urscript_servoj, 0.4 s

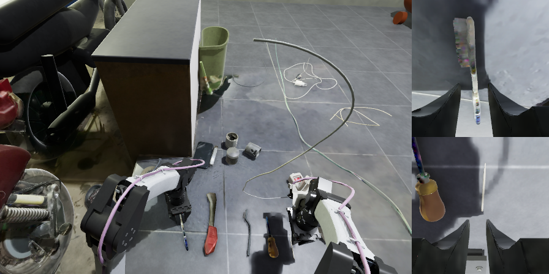R joints -23 83 51 -52 -3 -22, 198 -318 67, 10 1 -99, 0 -100 -1, 19. L joints -24 113 71 -49 0 -41, 278 81 13, -1 1 -100, 29 -96 -1, 31. Camera -44 -3 821, 68 0 -74, 3 -100 3
servoj([-0.3968, 1.4461, 0.8847, -0.9159, -0.0485, -0.3905]) # right
rq_move(201) # right
servoj([-0.4233, 1.9668, 1.2350, -0.8497, -0.0056, -0.7180]) # left
rq_move(164) # left

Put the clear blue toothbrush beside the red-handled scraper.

servoj([-0.3969, 1.4386, 0.9026, -0.9199, -0.0485, -0.3913]) # right
rq_move(198) # right
servoj([-0.4233, 1.9669, 1.2350, -0.8495, -0.0045, -0.7199]) # left
rq_move(168) # left
